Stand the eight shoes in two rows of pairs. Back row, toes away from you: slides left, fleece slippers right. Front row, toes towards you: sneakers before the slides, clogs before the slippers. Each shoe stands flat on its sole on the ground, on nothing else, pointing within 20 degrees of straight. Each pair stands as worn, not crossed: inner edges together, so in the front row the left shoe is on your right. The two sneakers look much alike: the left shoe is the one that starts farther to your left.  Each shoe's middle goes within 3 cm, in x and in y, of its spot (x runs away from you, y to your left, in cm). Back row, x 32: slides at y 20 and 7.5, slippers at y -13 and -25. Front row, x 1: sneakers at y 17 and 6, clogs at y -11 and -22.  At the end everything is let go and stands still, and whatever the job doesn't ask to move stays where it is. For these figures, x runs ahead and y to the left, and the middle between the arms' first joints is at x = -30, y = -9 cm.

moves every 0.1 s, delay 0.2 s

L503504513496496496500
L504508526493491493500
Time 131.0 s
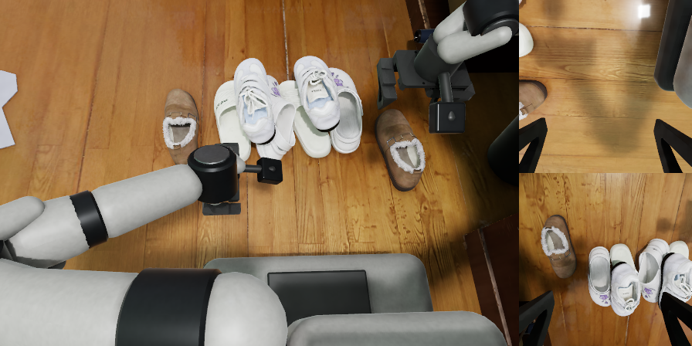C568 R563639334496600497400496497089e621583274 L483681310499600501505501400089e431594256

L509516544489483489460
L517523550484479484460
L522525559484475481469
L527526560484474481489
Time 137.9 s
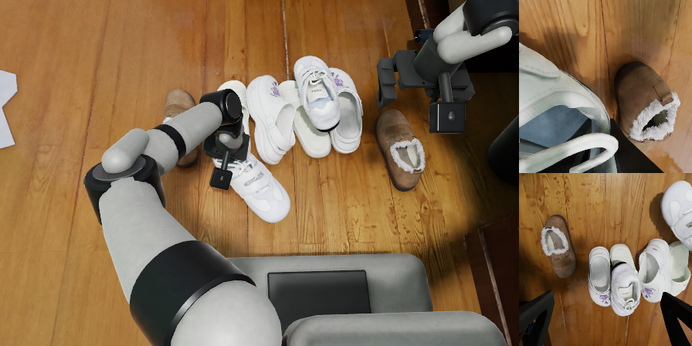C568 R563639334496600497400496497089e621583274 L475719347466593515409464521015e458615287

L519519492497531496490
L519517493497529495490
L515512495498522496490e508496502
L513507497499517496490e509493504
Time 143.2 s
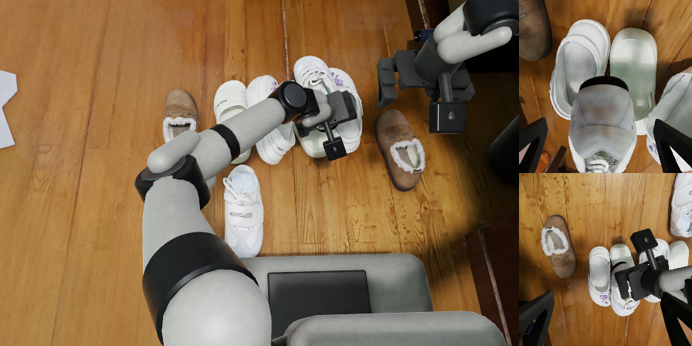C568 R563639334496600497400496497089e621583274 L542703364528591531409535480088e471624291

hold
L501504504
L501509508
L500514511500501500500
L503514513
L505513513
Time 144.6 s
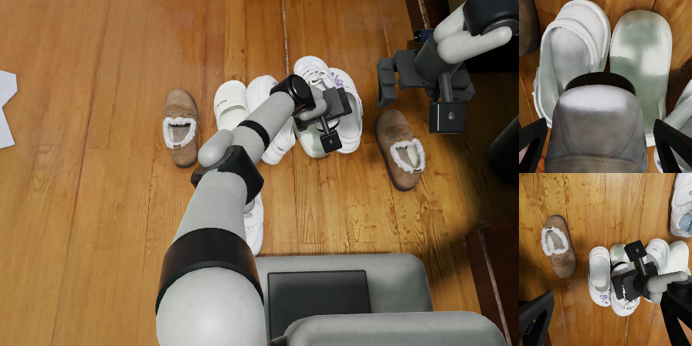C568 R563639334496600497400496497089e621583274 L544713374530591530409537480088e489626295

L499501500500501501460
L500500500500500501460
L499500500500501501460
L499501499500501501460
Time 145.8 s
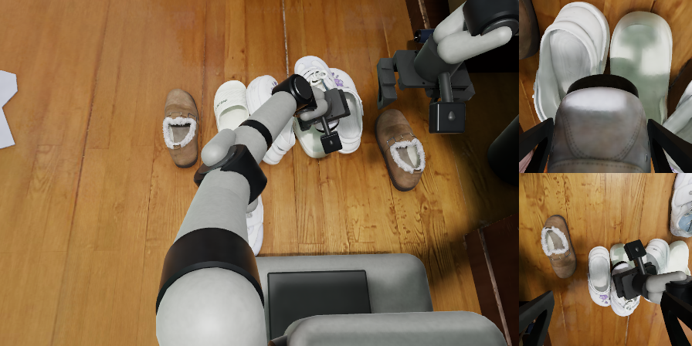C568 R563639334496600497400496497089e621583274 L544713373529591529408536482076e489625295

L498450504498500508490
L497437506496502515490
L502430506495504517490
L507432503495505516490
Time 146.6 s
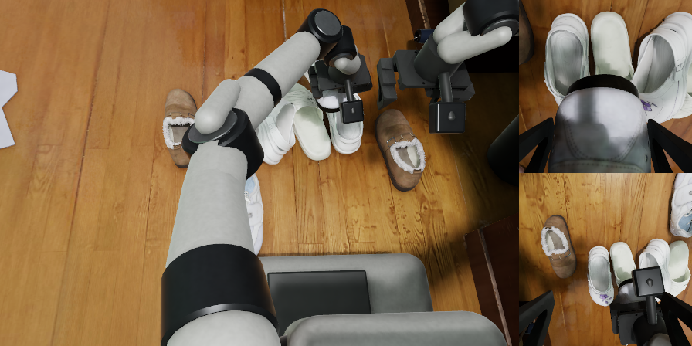C568 R563639334496600497400496497089e621583274 L543681370501599514401503485076e489607299

L502495502
L503495502
L502495502
L502495502
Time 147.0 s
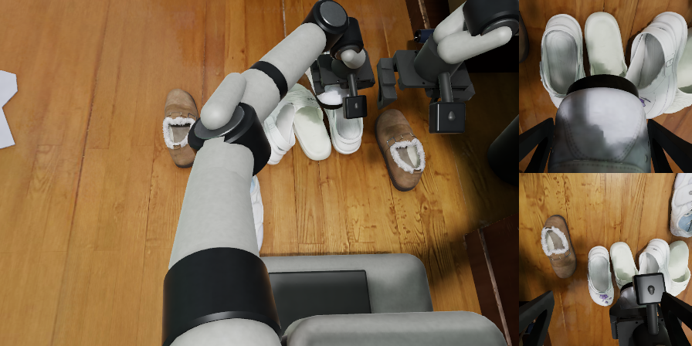C568 R563639334496600497400496497089e621583274 L542679370497599513401499485076e491605299

L501495502
L501496502
L501498501
hold
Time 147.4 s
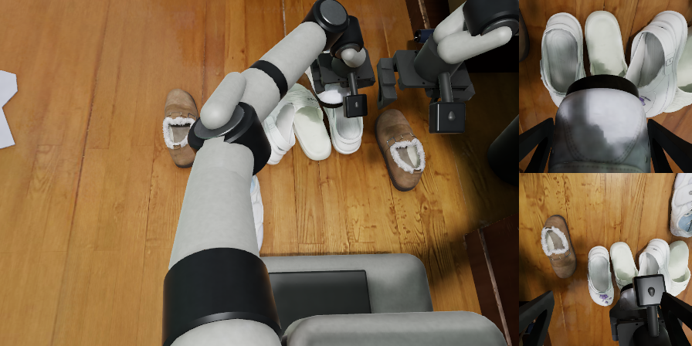C568 R563639334496600497400496497089e621583274 L542678370497599513401499485076e491605299

hold
hold
hold
hold
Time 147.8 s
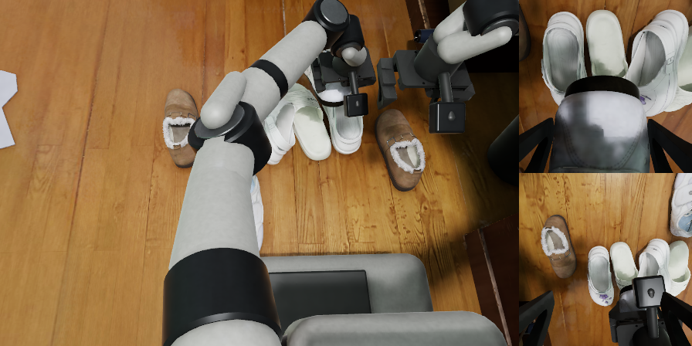C568 R563639334496600497400496497089e621583274 L543677370498599514401500485076e491604299

hold
hold
hold
L491498500499494498490
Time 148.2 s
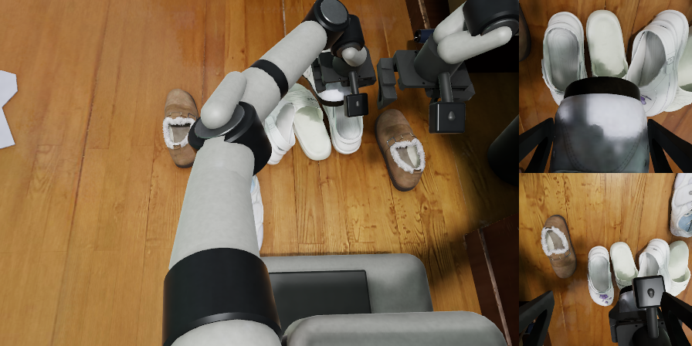C568 R563639334496600497400496497089e621583274 L543677370498599514401500485076e488604299

L480497500499488496490
L455496503499479494490
L436496504499472493490
L424496502498468493490
L423495499498467493490
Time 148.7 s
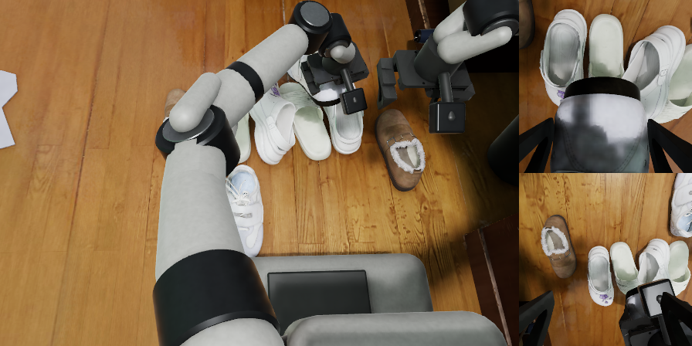C568 R563639334496600497400496497089e621583274 L535675369504599511407508465076e478604297

L428496493499468492490
L431497488499467493490
L435501481498467494490
L439503476498467494490
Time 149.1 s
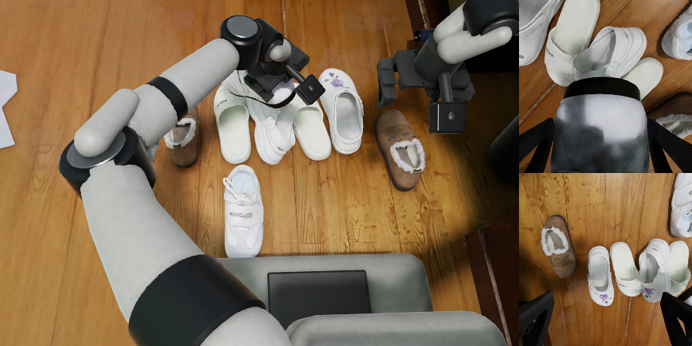C568 R563639334496600497400496497089e621583274 L508673366510599511435515426076e455599287

L445506470498467495490
L448510465497466495490
L454515462497467496490
L456517462496467497490
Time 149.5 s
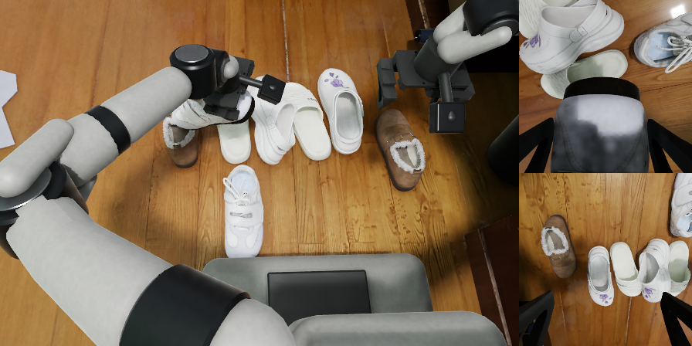C568 R563639334496600497400496497089e621583274 L484674354514598514484516403076e440593272

L462522463495466498490
L466525465495466499490
L473529470495467499490
L477531475494467500490
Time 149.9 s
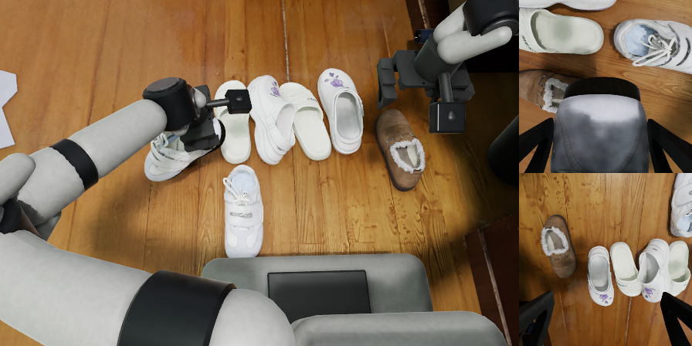C568 R563639334496600497400496497089e621583274 L470681339511598514533510406076e434593263

L481535483493468502490
L485540488492468503490
L491543498492468504490e510554518
L497545499490469504490e518560520
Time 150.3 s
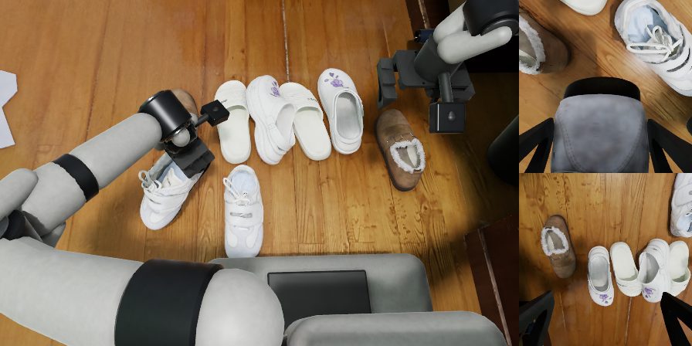C568 R563639334496600497400496497089e621583274 L463691333505599511569504428076e433601264

L501545499490473505490
L503541499490477506490
L504532501492482505490
L504522505495486505490
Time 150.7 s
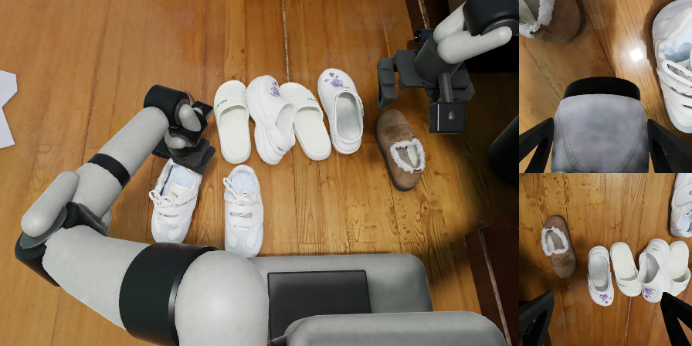C568 R563639334496600497400496497089e621583274 L459708335495600497595504469076e442618274

L499508516499486507490
L500504523501485507490
L504506515499489505490
L506510505498492503490
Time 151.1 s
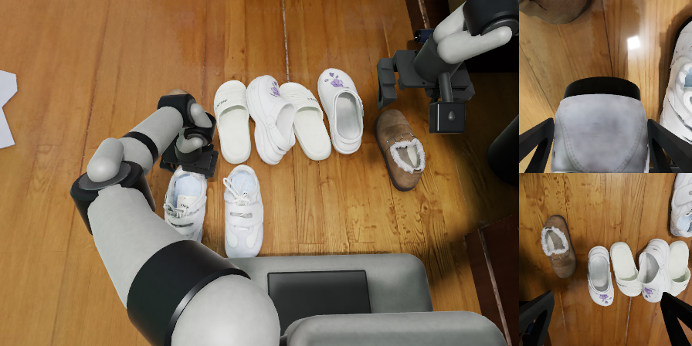C568 R563639334496600497400496497089e621583274 L459717336490599489599509488076e455615285

L502507500498496502490
L499504497
L497503495
L495503495
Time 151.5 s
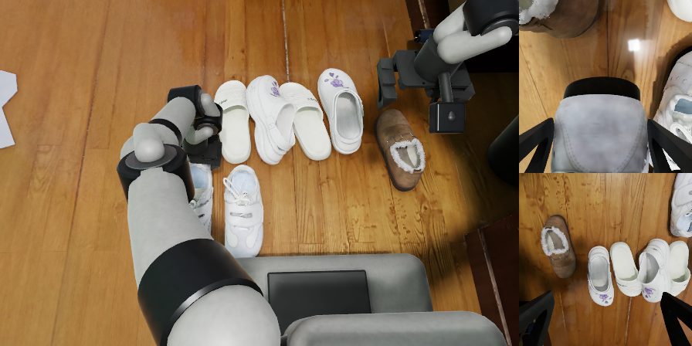C568 R563639334496600497400496497089e621583274 L462719340489598487599511498076e467616291

L495503495
L495503495
L497503496
L497502497
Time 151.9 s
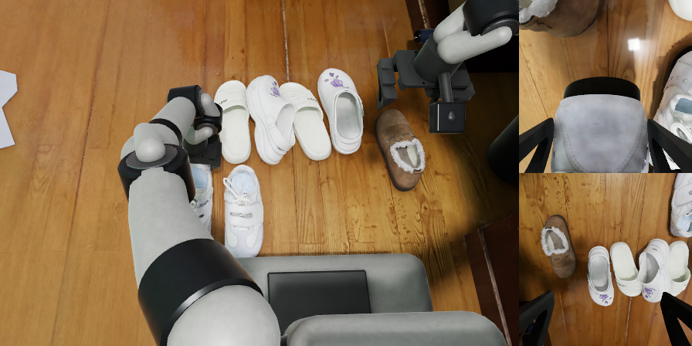C568 R563639334496600497400496497089e621583274 L461719339488598486599512498076e467616291

L498501498
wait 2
L500506497500501499490
L500511495500502498490
L499521494501502497490
L498529493502502497490e509510500
L501538492508502497490e499512494
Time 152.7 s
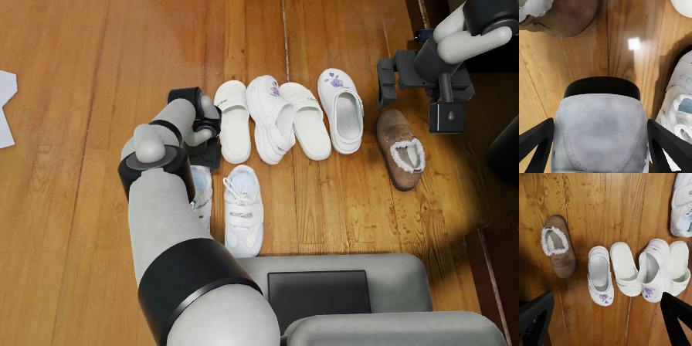C568 R563639334496600497400496497089e621583274 L461722339490599488599510495076e466617290

L502540496514502498490
L504533494512501498490
L499527489509500499490
L499518491506499499490
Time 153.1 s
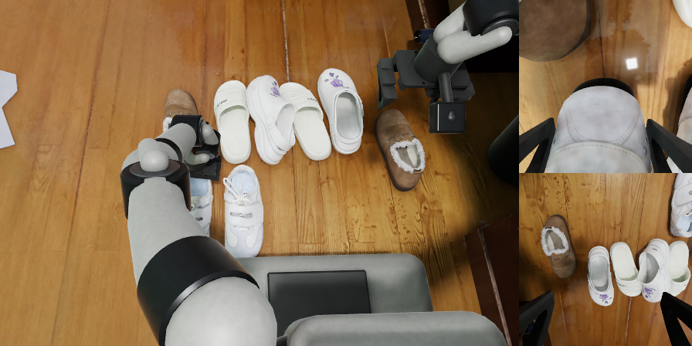C568 R563639334496600497400496497089e621583274 L460736339491600504599509493075e465621288

L499512493503499499490
L499510491
L500509491
L501509491500499500516
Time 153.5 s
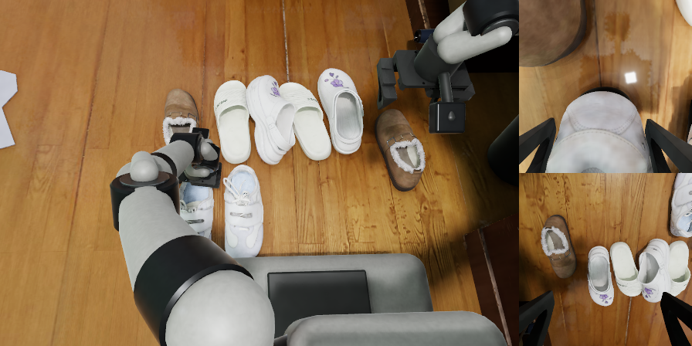C568 R563639334496600497400496497089e621583274 L461738339492599510599509493074e462623286

L500509491499499500516
L500509491499499500514e504503500
L501504496
L503499503
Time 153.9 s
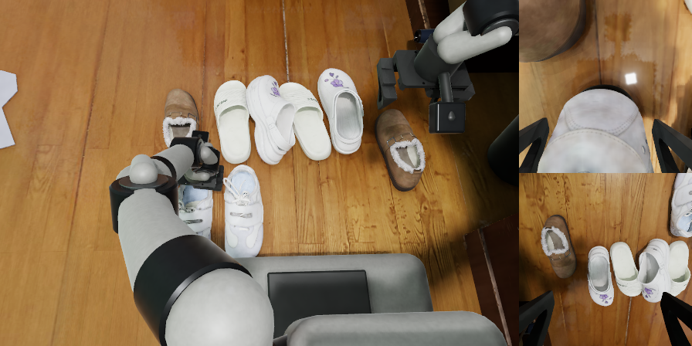C568 R563639334496600497400496497089e621583274 L460741335491599509599510494088e461624285

L503497505
L500499502
L499499502
L501499501
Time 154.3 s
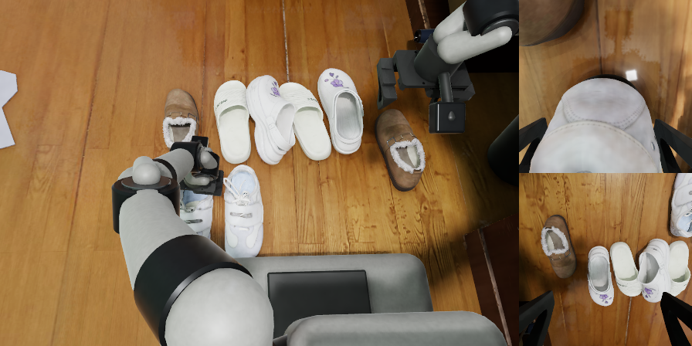C568 R563639334496600497400496497089e621583274 L460742335492599509599509494088e462624285

hold
hold
hold
R493509506499506502500 L500487500
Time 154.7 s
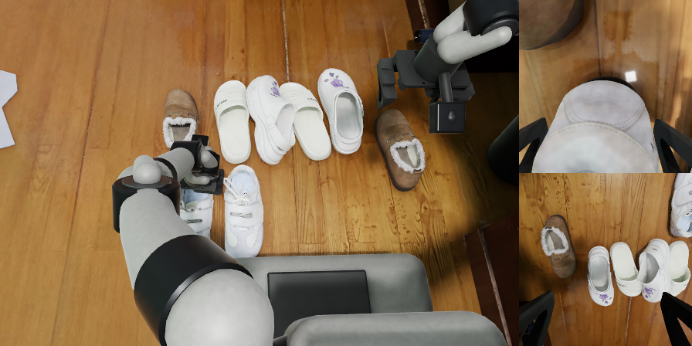C568 R563639334496600497400496497089e621584274 L460741335492599510599509495088e461624285

R487518512499512505500 L501473499
R477532519498520508460 L495456504501508496500
R471541524496526510460e491518514 L486447507501516493500
R466545526495528512470e488521517 L465446518506520499500
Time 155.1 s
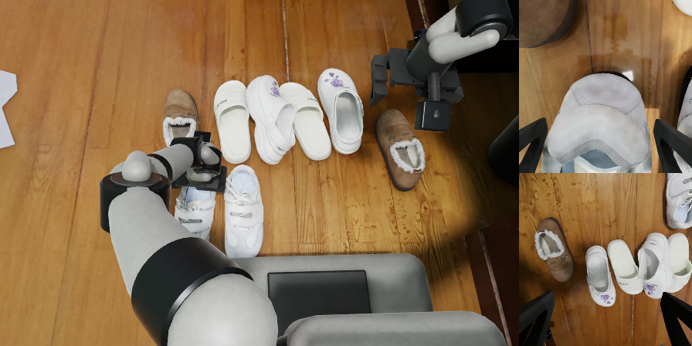C568 R559645339489599497402490514075e620587277 L464733335498599510599503490088e457616284

R467546527495529511490 L456450528512521504500
R468544525495530512500 L461464524510515505500
R470546520493530512500 L472475517506509504500
R474545517492530512500 L486489509503504502500
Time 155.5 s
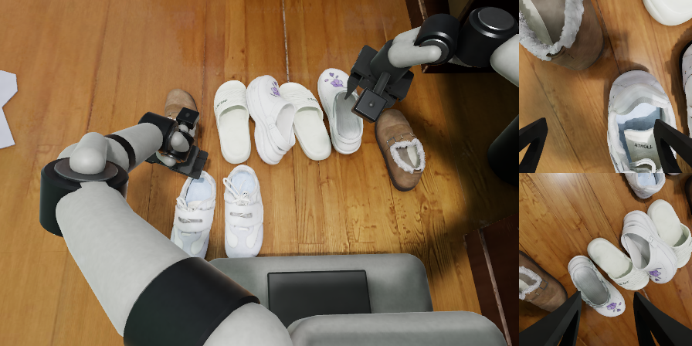C568 R545662351471596500420476555043e616597282 L449713343500598521593508464088e450602280

R474541516492529513500 L494497502
R476538512491529514500 L498500499
R479536511490529514500
R483531510490529514500 L498500500
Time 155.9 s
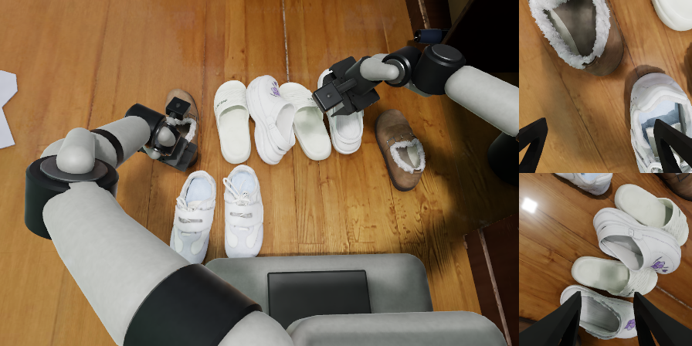C568 R535679357456590505456474586043e611610286 L447711345500597524592509461088e449598279

R485528510490529515500 L497500500
R487528507489529515500
R489529506488528515500
R489527504488527516500
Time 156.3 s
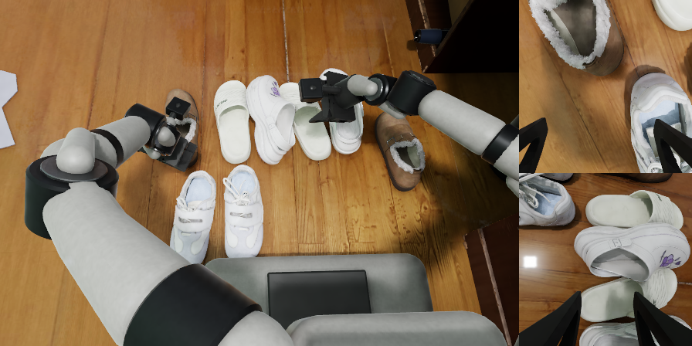C568 R529690362442580514501483599043e608623286 L447711346500597524591510461088e449598279

R489526504487527517500
R490526503486526517500
R491526503485526518500
R490524503485525519500
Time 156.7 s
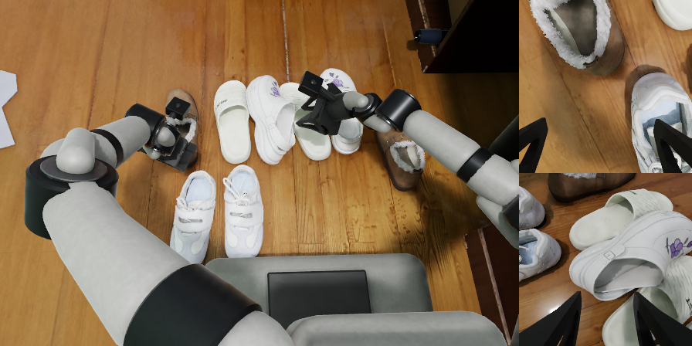C568 R525700365432569525540506591043e603637282 L447711346500597524591510461088e449598279

R490523503484524519500
R490523502484523519500
R490522504484523520500
R490521503484521520500
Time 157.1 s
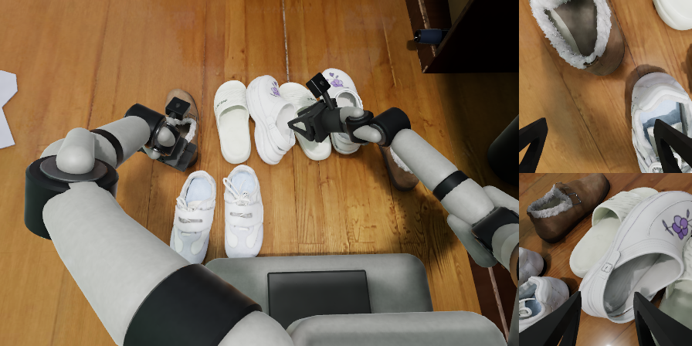C568 R522707367427558536561534572043e597648278 L447711346500597524591510461088e449598279

R490519503484519520500
R492514503488514516500
R494510503491511512500
R496504502495506507500
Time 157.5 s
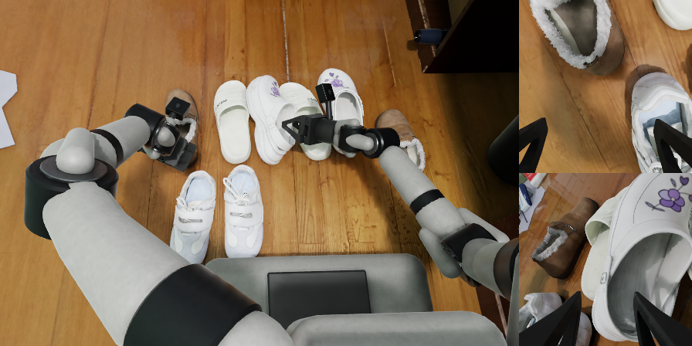C568 R519715369424546546564566540043e588657274 L447711346500597524591510461088e449598279

R499502500498502502500
hold
hold
hold
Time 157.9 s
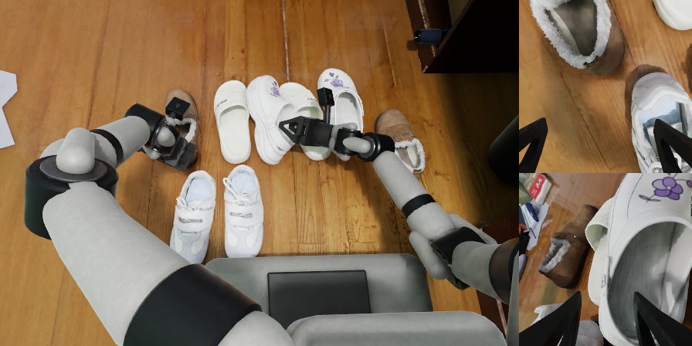C568 R518716369423544547562571534043e585659274 L447711346500597524591510461088e450599280

L509511500497495499500
L518522500493490498500
L538538503490485496500
L554550503488484495500
L551545502492490495500
L541535501496497496500
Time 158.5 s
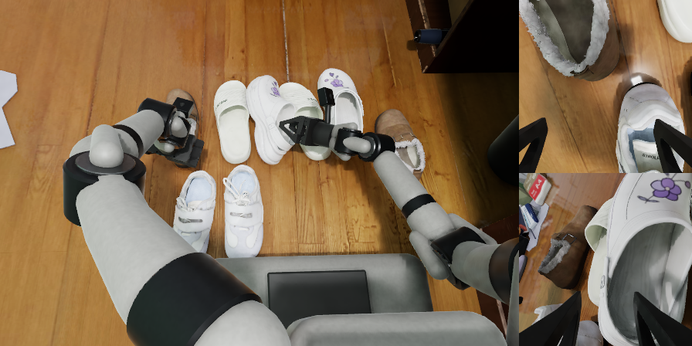C568 R518716369424544547562571533043e585659274 L455722349499599513598503479088e458609286

L519517501
L507505500
L501501499
hold
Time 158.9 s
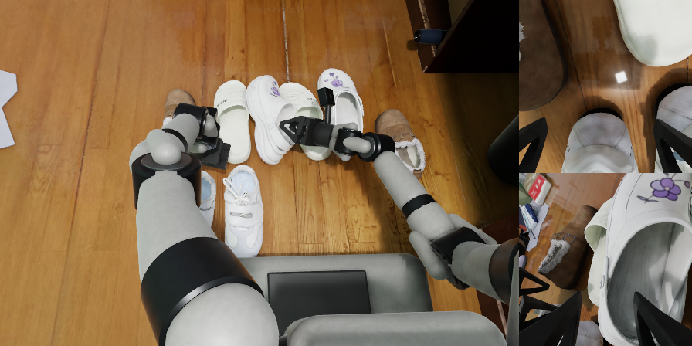C568 R518716369424544548562571533043e585659274 L466731349503600509598499481088e469619291

hold
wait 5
L498503495500499500500
L496507490500498500500
L493512484500497501500
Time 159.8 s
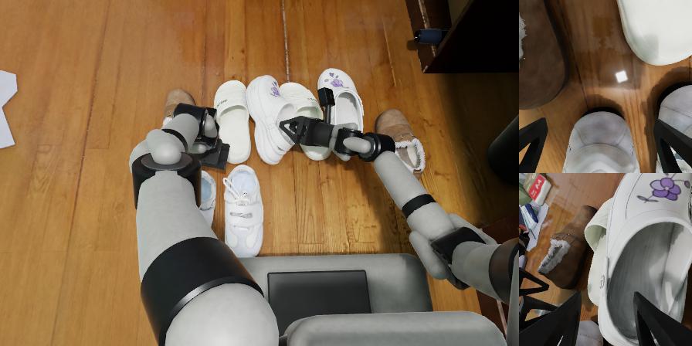C568 R518716369424544548562571533043e585659274 L465731349503600509598499482088e468619290

L491518477500497501500
L494520476
L494519479
L497514485
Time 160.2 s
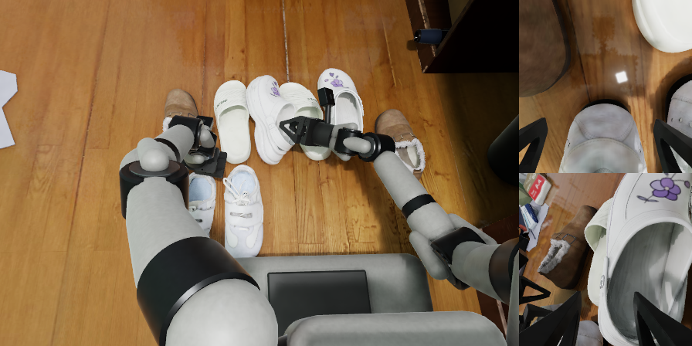C568 R518716369424544548562571533043e585659274 L463736342502600509599500485088e464620288

L499511487
L500506493
L500503496
L499501498500499500460
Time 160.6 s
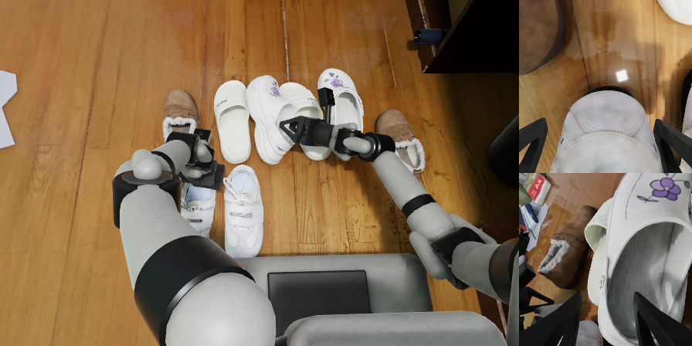C568 R518716369424544548562571533043e585659274 L462740338502600509599499485088e462622286

L500501498500499500460
L498501498500499501460
L498501498500499501460
L498501498500500500460
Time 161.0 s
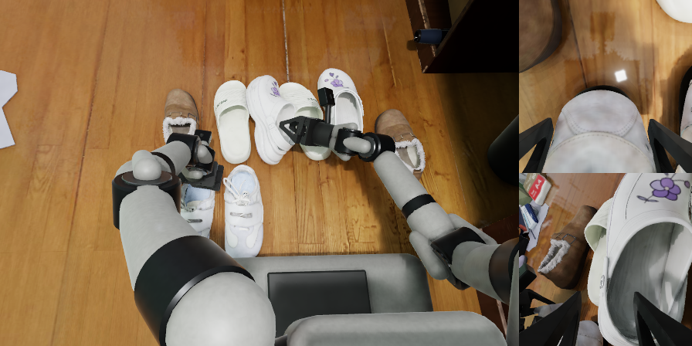C568 R518716369424544548562571533043e585659274 L463740338502600510599499486079e462623286

L498501499
L499501499
hold
hold
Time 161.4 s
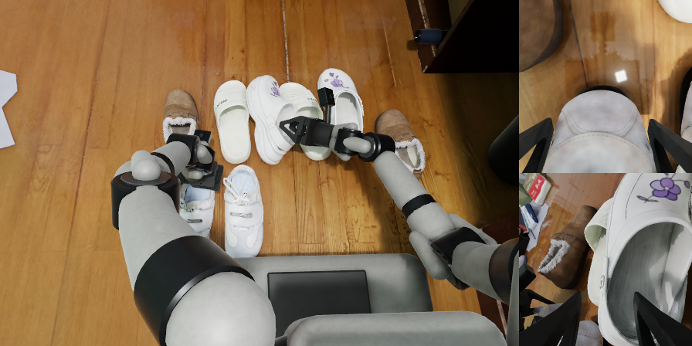C568 R518716369424544548562571533043e585659274 L463740338502599510599499486079e462623286

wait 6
L500501499500499500490
L499501499500497500490
L498500498500495500490
L499500499500493500490
L497500499500492501490
L498500500500492500490
L499500499500492500490
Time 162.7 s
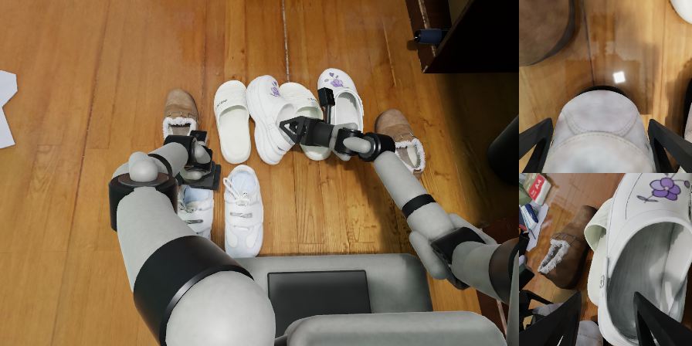C568 R518716369424544548562571533043e585659274 L461740337501599510600500494079e461623285

L500501499500492500490
L502501500500494499490
L504500500500496499490e506499503
L503500500500497499490e506498503
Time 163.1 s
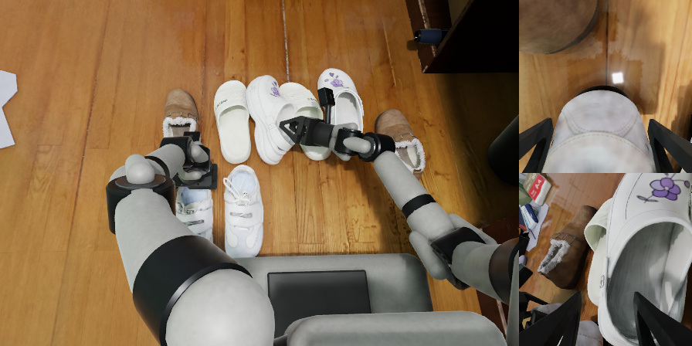C568 R518716369424544548562571533043e585659274 L458740337499600510600501503079e460623285

L507499503
L507500503
L507499503
L507499503
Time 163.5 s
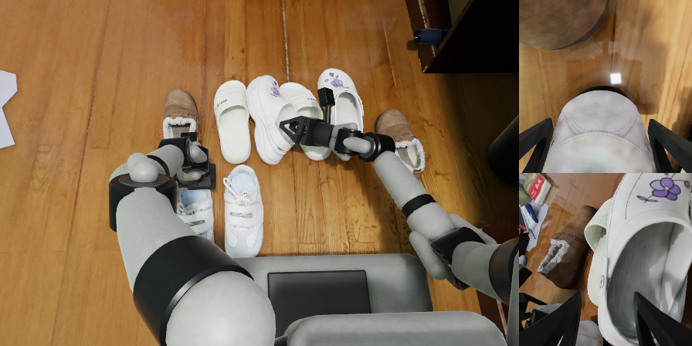C568 R518716369424544548562571533043e585659274 L458740336499600510600501506079e461623285

L507499503
L506499503
L507499503
L507499503
L506499503
L506499503
L506499503
L506499503
L507499505500501499490
L509499508
L511499510501503499490
L511499510501504499490
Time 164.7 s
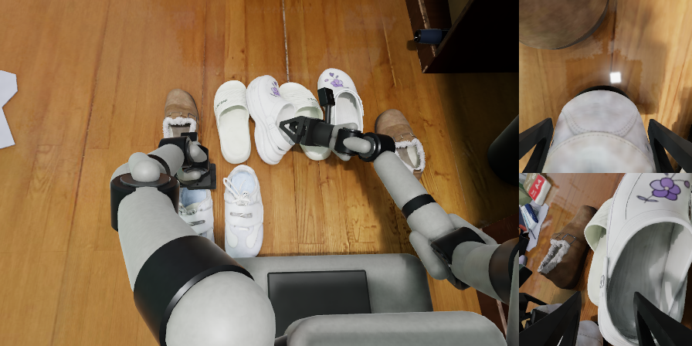C568 R518716369424544548562571533043e585659274 L458740336499600508600501506079e462623286

L511498510502502498490
L511498509
L510498509
L508498509
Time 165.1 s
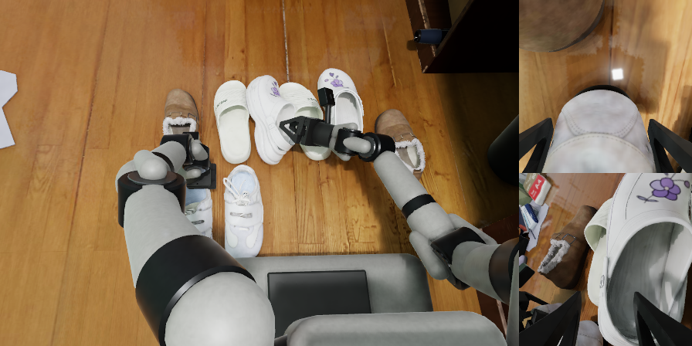C568 R518716369424544548562571533043e585659274 L458740336499600507600501503079e463623286

L507498509
L507498509
L507498509
L507498509
L507498509
L508498509
L507498509
L507498509
L508498509
L508495509
L508492508
L508490508
L509489507501499499490
L504493508
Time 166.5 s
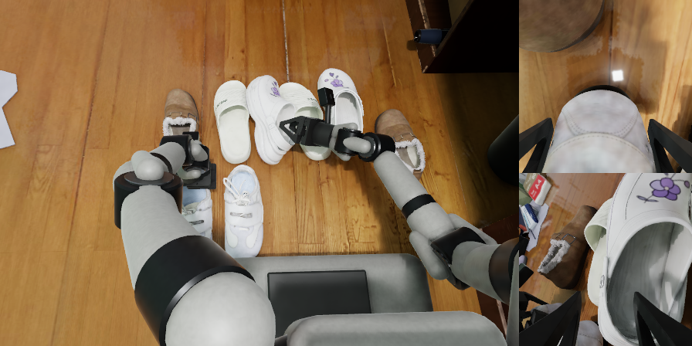C568 R518716369424544548562571533043e585659274 L459740336500600508600500503079e463623286

L504498509
L503501508
L504502508
L504501507
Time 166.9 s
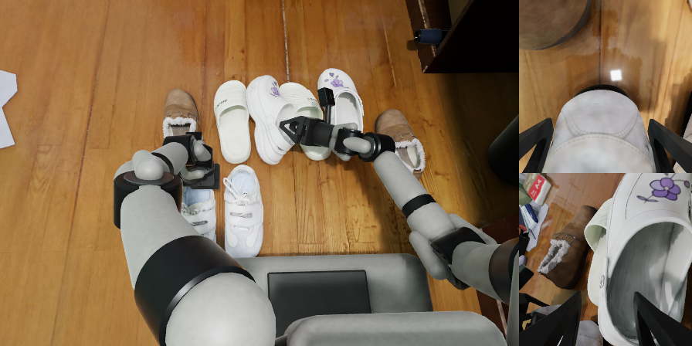C568 R518716369424544548562571533043e585659274 L460740336500600508600500503079e463623286

L504499506e507499503
L504499507e507498503
L504499508
L504499507
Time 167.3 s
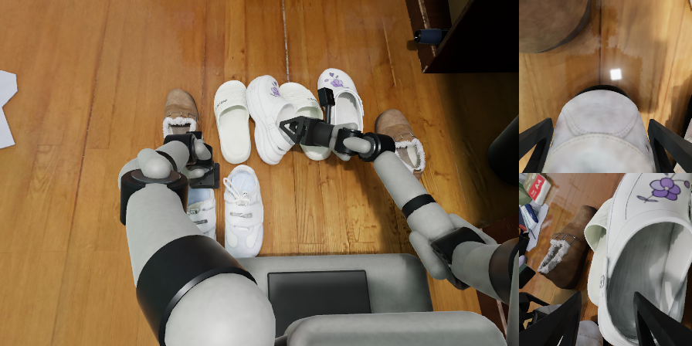C568 R518716369424544548562571533043e585659274 L460740337500600507600500503079e464623287

L504499507
L504499507503499499490
L504499507503499499490
L503499508
L503499508
L504499507
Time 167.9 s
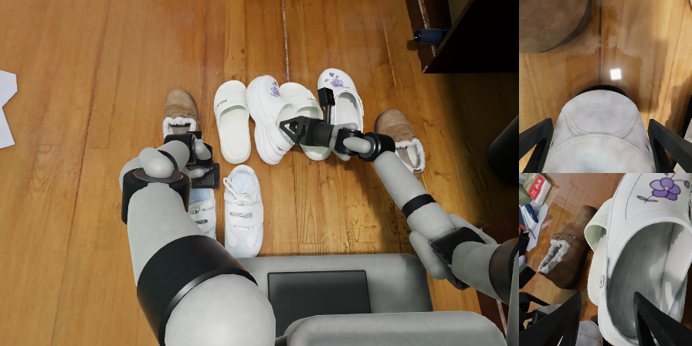C568 R518716369424544548562571533043e585659274 L460740337500600507600500503079e465623287

L504499507
L503499508
L502499505503499500514
L502499502503500499512
L502499503502500499511
L500497503
